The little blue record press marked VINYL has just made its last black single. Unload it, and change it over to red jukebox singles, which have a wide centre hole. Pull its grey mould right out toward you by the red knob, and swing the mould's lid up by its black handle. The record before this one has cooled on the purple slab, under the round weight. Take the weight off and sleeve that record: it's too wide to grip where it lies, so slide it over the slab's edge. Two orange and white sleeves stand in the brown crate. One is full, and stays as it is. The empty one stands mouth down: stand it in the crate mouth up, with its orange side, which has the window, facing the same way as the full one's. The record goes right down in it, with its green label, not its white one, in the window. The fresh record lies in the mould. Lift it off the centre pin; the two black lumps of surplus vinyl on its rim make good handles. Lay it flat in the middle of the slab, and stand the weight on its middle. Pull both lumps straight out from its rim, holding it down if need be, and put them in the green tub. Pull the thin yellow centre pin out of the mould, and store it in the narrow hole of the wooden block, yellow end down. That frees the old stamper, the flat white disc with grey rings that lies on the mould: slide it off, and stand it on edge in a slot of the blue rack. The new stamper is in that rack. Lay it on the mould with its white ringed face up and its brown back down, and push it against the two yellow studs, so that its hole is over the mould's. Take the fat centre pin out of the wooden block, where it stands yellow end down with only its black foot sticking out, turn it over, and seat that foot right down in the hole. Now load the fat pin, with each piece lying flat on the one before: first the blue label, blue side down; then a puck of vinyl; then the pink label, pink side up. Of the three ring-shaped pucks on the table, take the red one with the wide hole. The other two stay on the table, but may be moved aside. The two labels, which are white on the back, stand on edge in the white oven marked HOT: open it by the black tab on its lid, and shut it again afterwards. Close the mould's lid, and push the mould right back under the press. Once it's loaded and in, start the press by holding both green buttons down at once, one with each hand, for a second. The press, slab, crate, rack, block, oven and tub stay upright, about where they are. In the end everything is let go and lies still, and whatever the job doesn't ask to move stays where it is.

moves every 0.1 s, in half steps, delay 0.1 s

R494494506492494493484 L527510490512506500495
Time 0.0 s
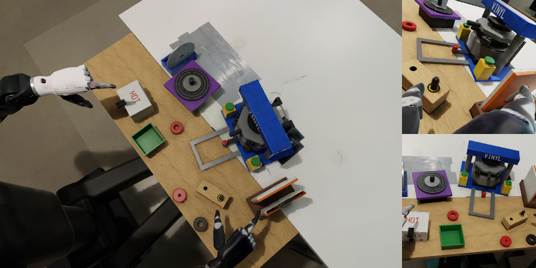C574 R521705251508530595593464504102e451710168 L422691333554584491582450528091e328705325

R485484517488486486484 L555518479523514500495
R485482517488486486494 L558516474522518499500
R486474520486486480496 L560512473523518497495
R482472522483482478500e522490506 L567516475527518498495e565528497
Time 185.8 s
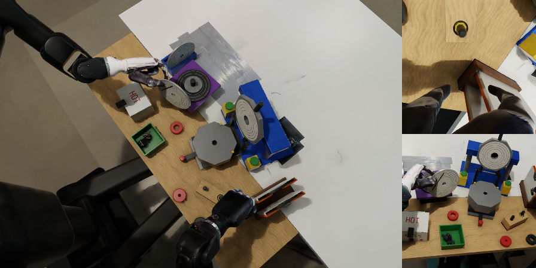C574 R523705255528596505543483588044e487679179 L470685343569549447566489575006e377634364

L477506523529506487500
L477508523531504488500
L477508526531504488500
L478508524531506488500
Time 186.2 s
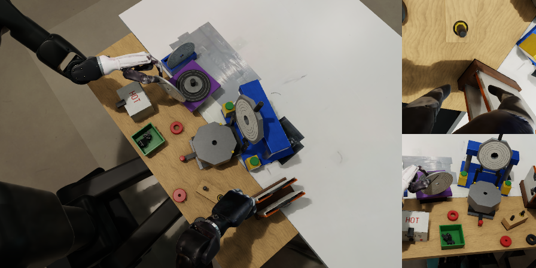C574 R523705255528596505543483588044e487679179 L466685346571554454568468566006e372637365

L476508525529504490500e467524504
L476508525529504490500e465526504
L475508527527504490500
L476510525523502493500
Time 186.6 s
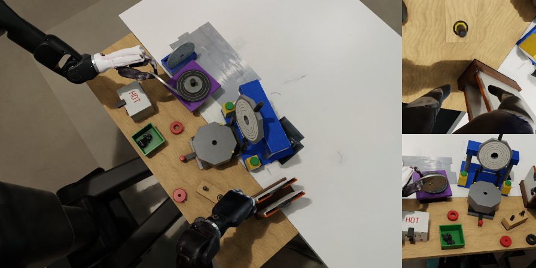C574 R523705255528596505543483588044e487679179 L462686350573557462567450554006e367640366

L482506519520502493500
L489504510512502496500
L492502509509502496500e478520501
L489502510512502496500e474524501
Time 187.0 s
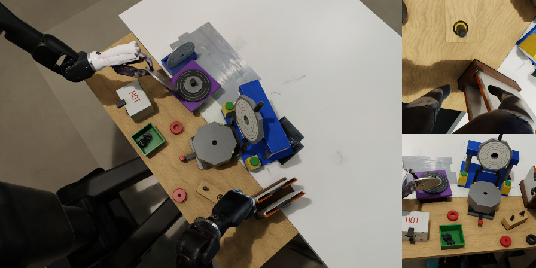C574 R523705255528596505543483588044e487679179 L459686352575558467566442547006e364642366

L486508515515500495500
L484510516516502496500
L489504510511502497500
L495502509
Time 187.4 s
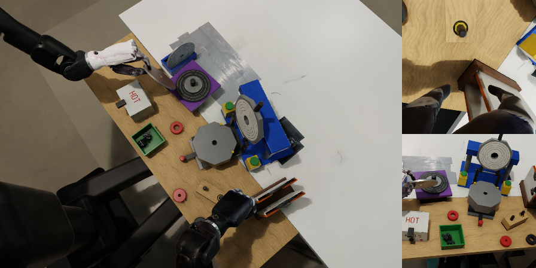C574 R523705255528596505543483588044e487679179 L457687354575559471566437541006e361644366

Le491510499
Le491510499
hold
L497504501
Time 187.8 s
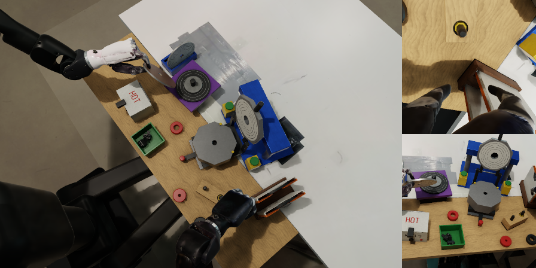C574 R523705255528596505543483588044e487679179 L457687354576558471565436541006e360645366

hold
hold
hold
L490500508514502497500
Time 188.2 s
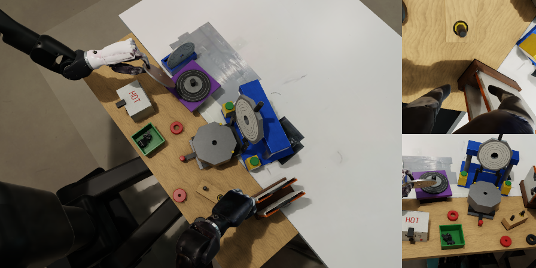C574 R523705255528596505543483588044e487679179 L457687354576558471565436541006e360645366

L481502516527504493500
L474506524533504492500
L473508526532504493500e469516498
L473508526531504495500e465518496
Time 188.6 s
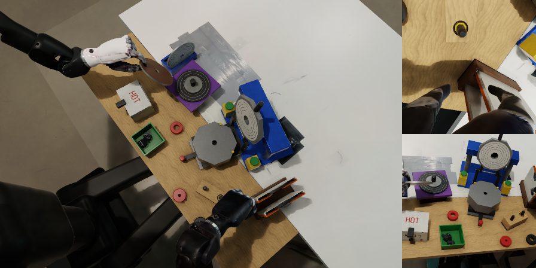C574 R523705255528596505543483588044e487679179 L453686356578559480562425522006e357646366

L471508529531502495500
L472510527533502496500
L474506524533504496500
L476504525533504496500e474512496
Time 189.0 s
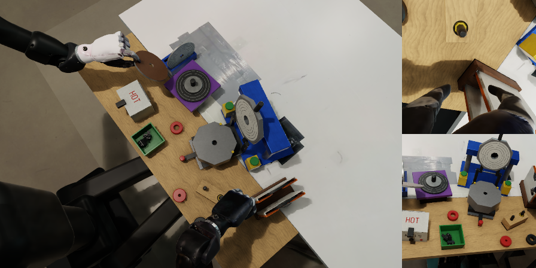C574 R523705255528596505543483588044e486679179 L448688360579560491560420502006e352648365

L477502526533504496500e471516494
L476506528533502496500
L477510526532502498500
L482504522532504498500
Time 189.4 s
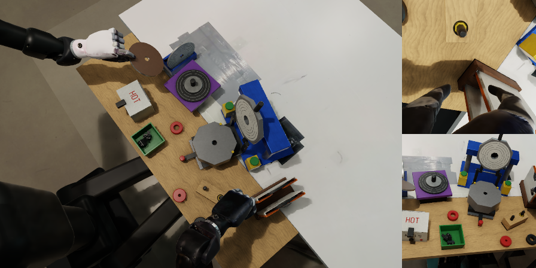C574 R523705255528596505543483588044e486679179 L444689365581559502558421480006e349649365

L485500521532504498500
L488502523534504497500e483512497
L491502523534504497500e483518494
L493508524531502500500
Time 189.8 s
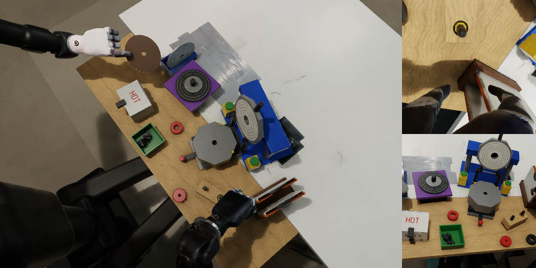C574 R523705255528596505543483588044e486679179 L442689368583555512555427459006e347649364

L495516520532502501500
L505512519533502499500
L509512517532502501500
L516512512532504501500e505522499
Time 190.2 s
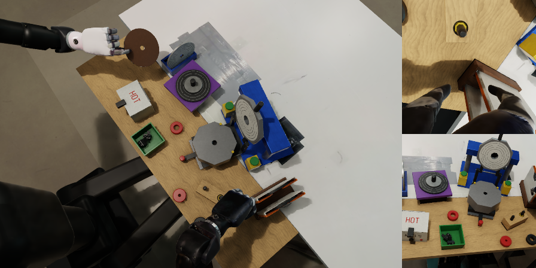C574 R523705255528596505543483588044e486679179 L440692373582552524555440442006e347651364

L520512514532504501500e505528499
L521514515531502500500
L522522513530502504500
L531518511533502503500
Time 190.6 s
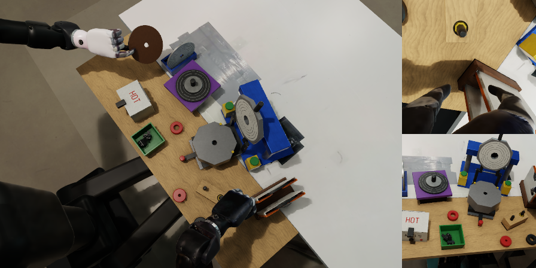C574 R523705255528596505543483588044e486679179 L444696376582547533554457428006e349654364

L535514512533500503500
L540512510533500503500e523522500
L542512509532502505500e524526498
L543514510527500505500
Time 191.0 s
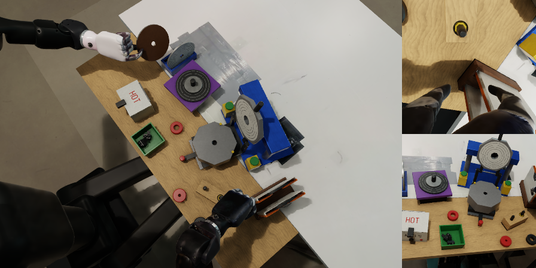C574 R523705255528596505543483588044e486679179 L450698379580540544555478419006e354657364

L544518508529500506500
L547518507533500508500
L545512506533500508500
L535506504523500504500
